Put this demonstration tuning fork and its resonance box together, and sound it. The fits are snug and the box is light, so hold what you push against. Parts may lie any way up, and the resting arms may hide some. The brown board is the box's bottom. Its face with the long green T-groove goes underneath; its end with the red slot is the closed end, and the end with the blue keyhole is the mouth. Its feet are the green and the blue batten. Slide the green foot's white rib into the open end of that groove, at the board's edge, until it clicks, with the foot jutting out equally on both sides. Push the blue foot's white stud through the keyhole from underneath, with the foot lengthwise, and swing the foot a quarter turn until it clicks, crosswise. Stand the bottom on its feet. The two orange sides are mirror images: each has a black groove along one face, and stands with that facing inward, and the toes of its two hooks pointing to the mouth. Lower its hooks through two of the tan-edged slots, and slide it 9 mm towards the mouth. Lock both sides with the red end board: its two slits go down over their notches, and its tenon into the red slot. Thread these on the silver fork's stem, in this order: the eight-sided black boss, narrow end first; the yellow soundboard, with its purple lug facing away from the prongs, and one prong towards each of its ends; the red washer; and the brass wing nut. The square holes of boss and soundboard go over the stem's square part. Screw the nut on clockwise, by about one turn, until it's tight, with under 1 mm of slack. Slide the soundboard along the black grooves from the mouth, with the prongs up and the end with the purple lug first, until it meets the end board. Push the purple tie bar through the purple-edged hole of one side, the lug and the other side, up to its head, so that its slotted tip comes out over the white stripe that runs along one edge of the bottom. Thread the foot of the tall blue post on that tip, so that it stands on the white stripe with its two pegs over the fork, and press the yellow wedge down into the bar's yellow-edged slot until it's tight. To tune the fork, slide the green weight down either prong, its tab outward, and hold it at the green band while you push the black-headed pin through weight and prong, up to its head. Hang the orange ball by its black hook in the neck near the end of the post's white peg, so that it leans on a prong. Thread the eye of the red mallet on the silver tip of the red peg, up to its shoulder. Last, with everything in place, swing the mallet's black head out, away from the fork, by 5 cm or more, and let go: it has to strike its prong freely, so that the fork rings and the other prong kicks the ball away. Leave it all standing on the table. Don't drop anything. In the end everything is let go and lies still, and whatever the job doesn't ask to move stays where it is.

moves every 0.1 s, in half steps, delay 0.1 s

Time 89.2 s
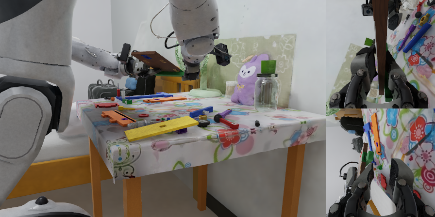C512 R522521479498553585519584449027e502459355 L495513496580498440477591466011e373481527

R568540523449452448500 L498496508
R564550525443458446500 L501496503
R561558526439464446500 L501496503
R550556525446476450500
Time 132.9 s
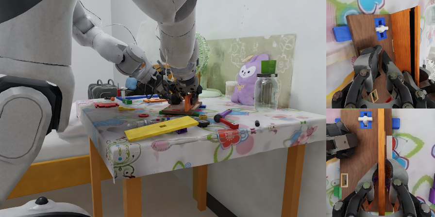C512 R524544483522571567595501468010e499471367 L515547499575563520566433465000e413475535

L479470520501516494500
R495480481 L489464551504528489540
R491464464 L493464568505540487540
R490450450 L488464604519550495540
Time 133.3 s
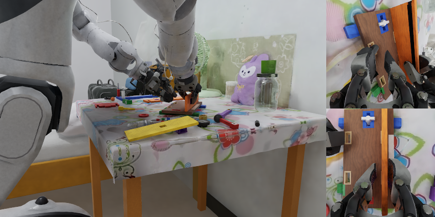C512 R523543482521571567595501469018e499470366 L509543500578562509559432457009e407469543

R491440444 L484464620530560504540
R494446450 L483474638543552525528
R497456457 L481488648556542544514e501426531
R501476475 L492494629552524551500e531456511
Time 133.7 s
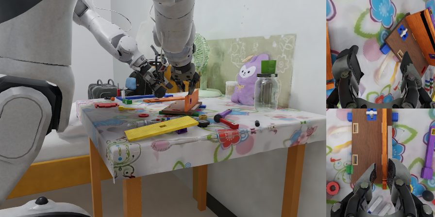C512 R519533472521571567595501469018e498465354 L502541521571570490541448425067e400450557

R506490490 L496502618548504553500
R504496498 L504502576534496541500
R504496498 L508500553524494530500
R505496499 L508500530513496517500
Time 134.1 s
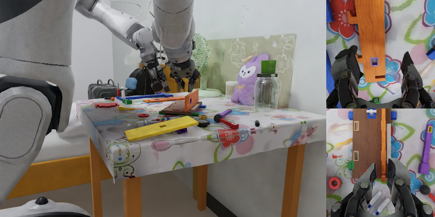C512 R519530469521571567595501469018e498463351 L497544545535593513546495412070e410443557

R505498499 L514494515505498503500
R505496499 L509494508
R505496499 L509492505
R504498498 L508492502
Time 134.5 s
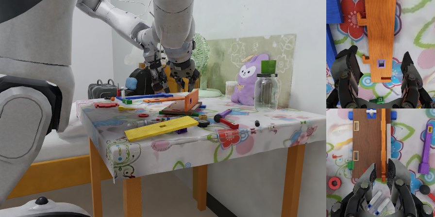C512 R519530469521571567595501469018e498463351 L498544548529594517548500412070e415442556

R504498498 L510492503
R504498498 L510492503
R503498499 L510492503
R503498499 L508492502
R503498499 L508492502
R503498499 L508494502
R503498499 L508494502
R503498499 L508494502
L506494501
L506494501
L506496501
L506496501
L504496500
L504496500
L504496500
L505496499
L504496500
L504496500
L504496500
L504496500
L503498499
L503498499
hold
L507512504
L512528507501502498500
L513544510
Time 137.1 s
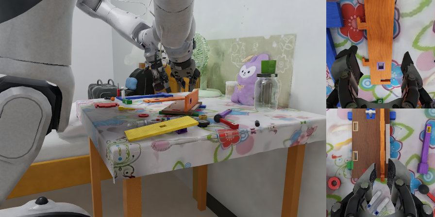C512 R519530469522571567595501468018e498463351 L500545548531594517548500412070e416443555

L512554511503500499500
L507540508
L501524503
L502510501499500502460
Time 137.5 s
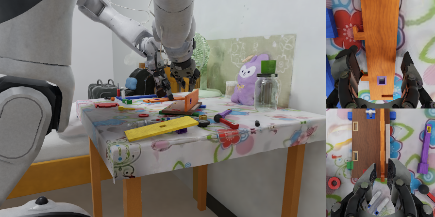C512 R519530469522571567595501468018e498463351 L502553550532593518547501412070e419447552

L499504502499500502460
L497502501500500500460
L497502501500500500465
L497502501500500500465
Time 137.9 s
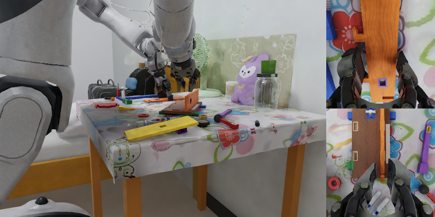C512 R519530469522571567595501468018e498463351 L502553550531593517547501412053e420448552

L497502501500500500465
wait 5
R491490499507502500506 L498488499
R484480500514504499506 L498474499
R459460499531506499500 L506452490497496494490
R441442498545508498500 L509438480492494486490
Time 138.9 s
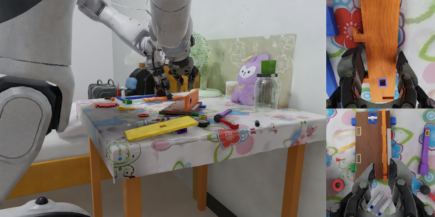C512 R518527470523567570594502467023e497463349 L501552550531594517547501412053e418447553

R432442493544510500500 L514442448478490471490
R433446491541510501500 L516450424468486459490
R456468509530506501500 L511454393458480448490
R478496522515502502500 L512450375450476439490
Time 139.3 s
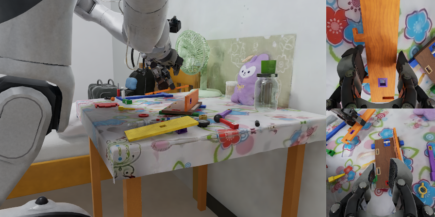C512 R507513470530540587592512462024e490464340 L505540541548587508552479417053e408446557

R497504526507500500500 L512448368447476435490e421568477
R500506521 L508452371447476435490e439580462
R500502512 L506454370446476437490
R499500506 L505456371447476439490
